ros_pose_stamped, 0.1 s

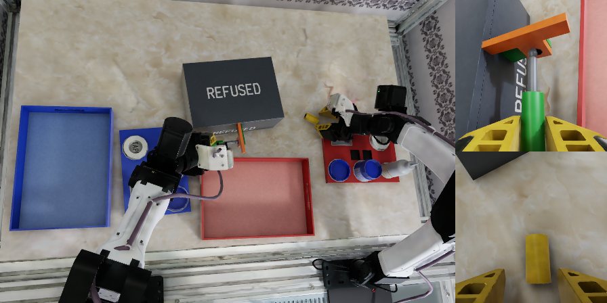R 416 -238 31, 30 64 -70, 90 -45 -2, 38. L 336 84 80, 39 -68 -62, -90 -11 -43, 16. Camera 153 202 860, 20 -19 -96, -5 -98 19
right_pose: {position: {x: 0.4165, y: -0.2379, z: 0.0313}, orientation: {x: -0.787, y: -0.483, z: -0.322, w: 0.210}}
right_gripper: {position: 0.0378}
left_pose: {position: {x: 0.3360, y: 0.0839, z: 0.0804}, orientation: {x: 0.616, y: -0.658, z: 0.421, w: 0.101}}
left_gripper: {position: 0.0155}

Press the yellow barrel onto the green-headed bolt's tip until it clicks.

right_pose: {position: {x: 0.4223, y: -0.2302, z: 0.0247}, orientation: {x: -0.783, y: -0.489, z: -0.327, w: 0.204}}
right_gripper: {position: 0.0387}
left_pose: {position: {x: 0.3360, y: 0.0828, z: 0.0708}, orientation: {x: 0.621, y: -0.659, z: 0.412, w: 0.106}}
left_gripper: {position: 0.0000}
